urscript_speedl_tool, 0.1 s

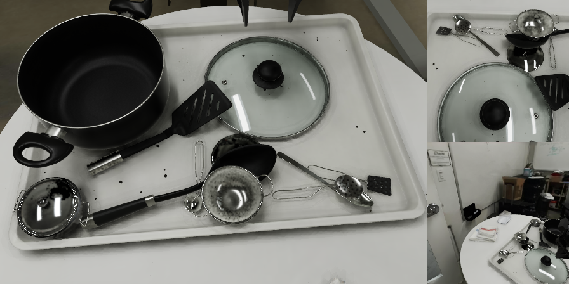R 90 400 441, 8 75 -66, -99 0 -12, 74. Camera 539, 0 89 45, 100 1 0

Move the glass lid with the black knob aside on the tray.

speedl(in_tool([-0.008, -0.006, 0.030, 0.00, 0.00, 0.00]), a=5)
rq_move(0)
